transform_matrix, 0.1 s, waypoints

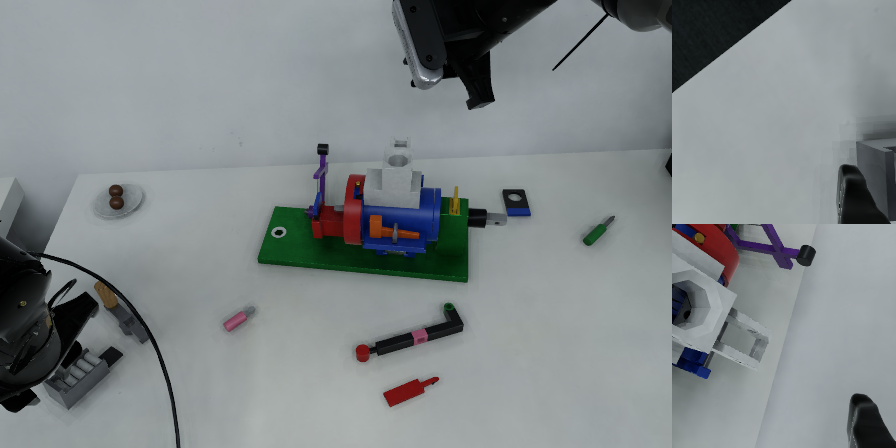R 538 -54 220, 48 45 -76, 74 26 62, 19. L 263 338 55, 17 31 -94, 81 -58 -4, 25. Camera -12 20 547, 69 4 -72, 0 -100 -5
right matrix: -0.472 0.741 0.477 0.538 0.856 0.256 0.449 -0.054 0.211 0.620 -0.756 0.220; gripper: 0.019
left matrix: 0.555 0.814 0.172 0.263 0.754 -0.580 0.309 0.338 0.351 -0.042 -0.936 0.055; gripper: 0.025

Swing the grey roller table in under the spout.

right matrix: -0.473 0.742 0.475 0.538 0.855 0.258 0.450 -0.054 0.211 0.619 -0.756 0.219; gripper: 0.020
left matrix: 0.554 0.813 0.183 0.266 0.754 -0.582 0.305 0.341 0.354 -0.031 -0.935 0.048; gripper: 0.024
